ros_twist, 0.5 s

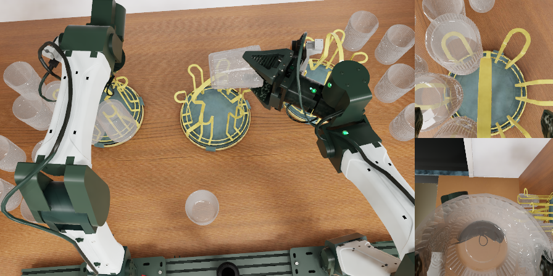R 359 -58 325, 56 83 -5, 0 -6 -100, 78. L 416 288 222, 25 50 -83, 90 -44 1, 93. Camera 15 32 903, 34 0 -94, -6 -100 -2

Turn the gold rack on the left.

right_twist: {linear: {x: 0.015, y: 0.038, z: 0.001}, angular: {x: 0.05, y: 0.00, z: 0.01}}
right_gripper: {position: 0.037}
left_twist: {linear: {x: 0.004, y: 0.006, z: -0.011}, angular: {x: 0.00, y: 0.00, z: 0.00}}
left_gripper: {position: 0.093}
